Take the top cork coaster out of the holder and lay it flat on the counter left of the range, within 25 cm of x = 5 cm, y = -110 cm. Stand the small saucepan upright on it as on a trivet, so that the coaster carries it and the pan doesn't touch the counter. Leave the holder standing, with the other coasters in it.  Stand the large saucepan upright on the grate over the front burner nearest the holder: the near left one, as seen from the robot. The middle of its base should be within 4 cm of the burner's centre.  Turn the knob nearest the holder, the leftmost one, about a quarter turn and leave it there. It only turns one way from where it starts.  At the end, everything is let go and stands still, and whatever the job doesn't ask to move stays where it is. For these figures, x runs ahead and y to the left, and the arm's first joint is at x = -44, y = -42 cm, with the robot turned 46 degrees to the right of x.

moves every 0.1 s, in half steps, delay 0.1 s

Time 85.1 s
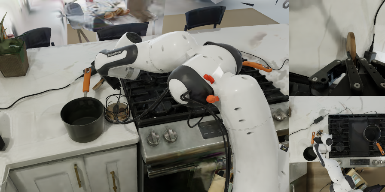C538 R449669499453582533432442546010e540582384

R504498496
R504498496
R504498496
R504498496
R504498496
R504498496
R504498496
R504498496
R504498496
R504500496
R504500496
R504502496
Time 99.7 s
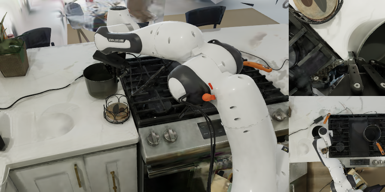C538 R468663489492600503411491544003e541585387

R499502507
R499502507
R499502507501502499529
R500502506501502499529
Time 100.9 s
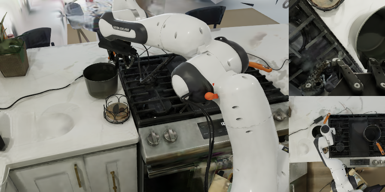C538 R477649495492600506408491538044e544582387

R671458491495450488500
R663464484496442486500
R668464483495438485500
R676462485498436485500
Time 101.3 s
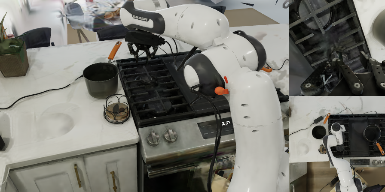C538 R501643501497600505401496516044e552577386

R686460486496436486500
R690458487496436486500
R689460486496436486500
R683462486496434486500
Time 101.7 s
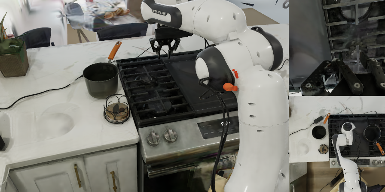C538 R528639506502600506401503485044e560574385

R670466482496434486500
R659470483496432486500
R651474484498440487500
R647478488498448490500
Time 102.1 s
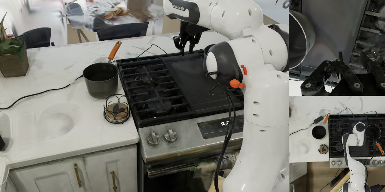C538 R554636509507599508411510455044e567571384

R634482490499460492500
R621486493500468494500
R594490490500474494500
R570494487500478497500
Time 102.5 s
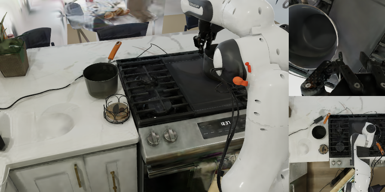C538 R575634511510599509422513439044e571571385

R539494486500484497500
R517494483500490497500
R505494483500492500500
R502494483
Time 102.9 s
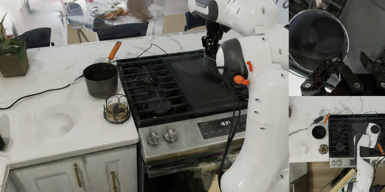C538 R581634512510599509426514434044e573571385

R500494482
R500494482
R500492482
R500492482
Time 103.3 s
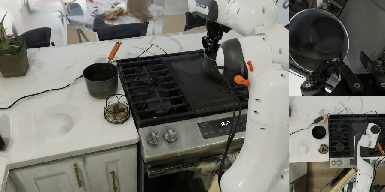C538 R581635511510599509427514433044e573570384

R499492486
R501494490
R501498496
hold
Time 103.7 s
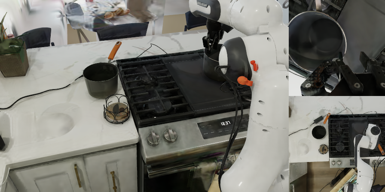C538 R581633509510599509428514432044e574569382

R502504504
R500504506
R500502506
R500502506
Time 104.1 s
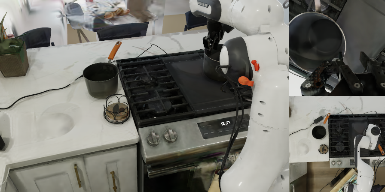C538 R581634509510599509428513432044e574569382

R500502506
R500502506
R500502506
R500502506
R500500506
R500500506
R502498504
R502496504
R502496504
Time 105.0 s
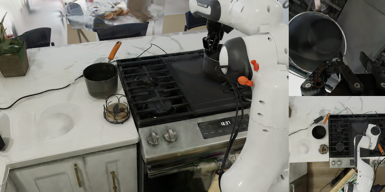C538 R581634509510599509428514432044e574569382

R500496503
hold
hold
hold
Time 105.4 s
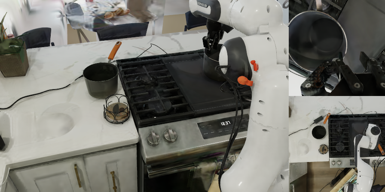C538 R581634510510599510428514432044e574569382

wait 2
R504516498
R508534499
R513560503
R516582506
R513588506500500500492
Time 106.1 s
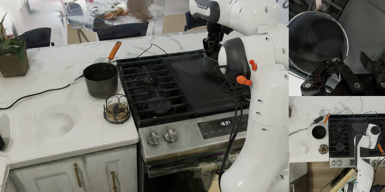C538 R583637510511599509427514433044e574570384

R507586504501500501492
R503570500501500501494
R501554499
R498534496503498503464
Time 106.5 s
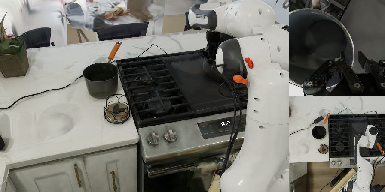C538 R585649512512599508427514433036e573572386

R497520495504498504464
R495510493504498504464
R497506492503498505473
R495504490502500504483
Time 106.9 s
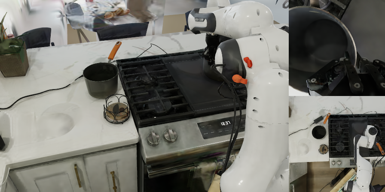C538 R585652512512599508427515433012e573572387

R495504490502500504493
R495504490
R495504490
R495504490
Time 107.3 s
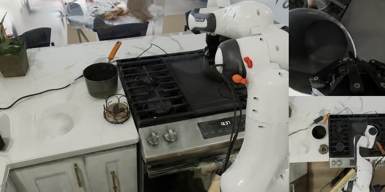C538 R585653512512599508427514433004e573572387

R495502493
R497502495
R497502497
hold
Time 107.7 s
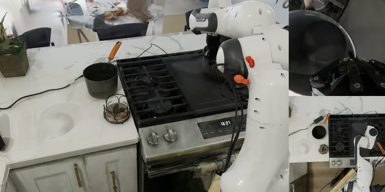C538 R585653511510599509427514433004e574571386

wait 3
R499486499
R500470500
R494444498
R490418494
R457412473
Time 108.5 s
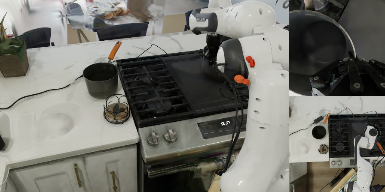C538 R584652511510599508427513433003e573571385

R428408455
R401422434
R387438416505504497497
R386454405504504496497
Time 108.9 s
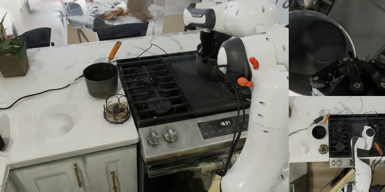C538 R572646505508599508428511431003e572568380

R389460402505504494497
R394462406505504494497
R398462410508506494497
R397462414508506494497
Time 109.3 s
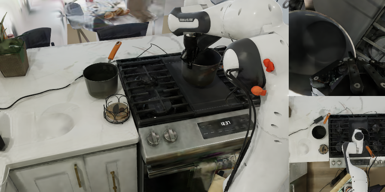C538 R552646491508600506429509430003e572563370

R397462417510506495497
R397462420511506494497
R397462423511506494497
R398462426511506494497
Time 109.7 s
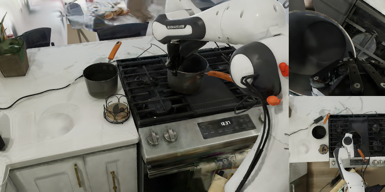C538 R533646477508600505429509430003e572561362

R398462426511506494497
R404462431511506494497
R408462435511506494497
R422464447510506495497
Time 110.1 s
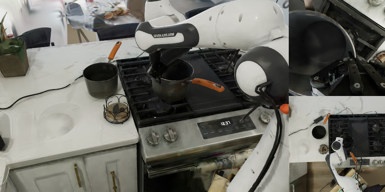C538 R514647463508600505429509430003e571560358

R435468456510506495497
R460482476510506495497
R478496489510506495497
R497500503510508495497
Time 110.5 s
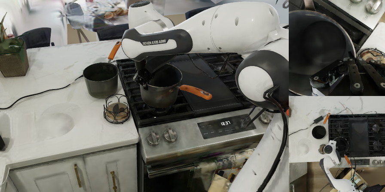C538 R502648454508600505429509430003e570560356

R505500512510506495497
R508494518510506495497
R507490522511506496497
R506490521510506495497
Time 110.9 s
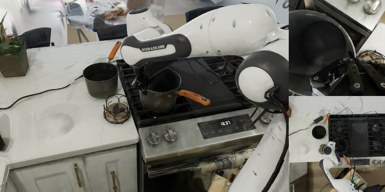C538 R502652452508600505429510431003e569560356

R507494519510506495497
R505500518507506495497
R505504518507504495497
R507504517507504495497
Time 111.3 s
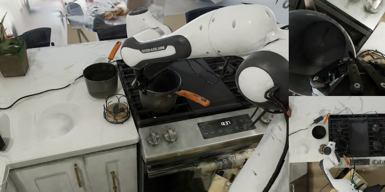C538 R502653453508599507429511431003e569560356

R507504517507504495497
R507502517507506495497
R507502517507506495497
R507502517507506495497
R507502517507504495497
R508502515505504497497
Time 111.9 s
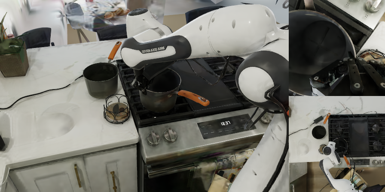C538 R502653453508599507428511431003e569560356

R508502515505504497497
R508502515505504497497
R505500510505504497529
R502498504505502497529
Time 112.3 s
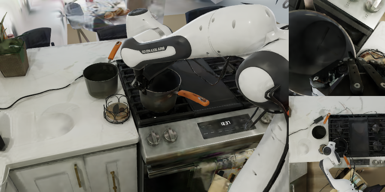C538 R502653453509599507428511432004e569560356

R499478501504502496527
R496452499504504496517
R494414492503504497509
R495382485503506497500
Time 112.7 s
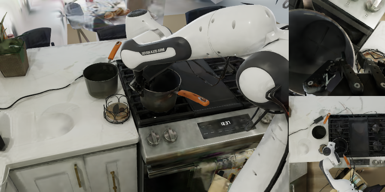C538 R501652453508599509428512431033e570560355

R507386456504514501500
R517404427507522504500
R529460400509534511500
R538510381512544516500
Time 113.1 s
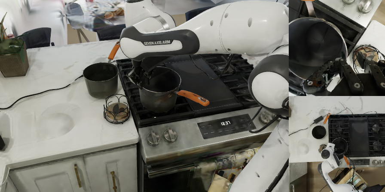C538 R500639448507599511424512436034e574559349

R546556370514548520500
R548584361516550525500
R548590364517550526500
R547588368517550526500
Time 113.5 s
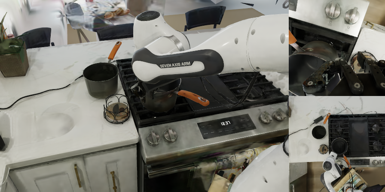C538 R504647431501599517412509454034e585558335

R541588387516542522500
R538590406513534519500
R526592446508524512500
R514592481503516508500
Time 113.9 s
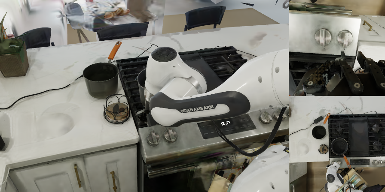C538 R509663415495597524404503471034e595562321

R505576507502510504500
R497564521500508503500
R493548526500506500500
R490540526
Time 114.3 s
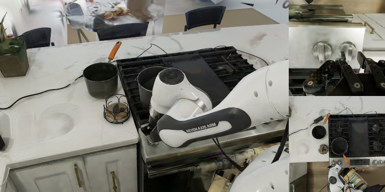C538 R511675412492596525403499474034e594562321

R491524522
R493512520
R494504519
R495498517
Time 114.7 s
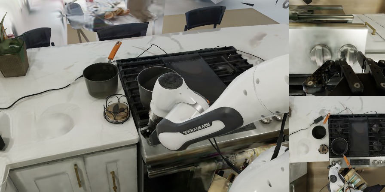C538 R511679413492597525403499475034e590560324

R495496517
R495496517
R494496516
R492496512
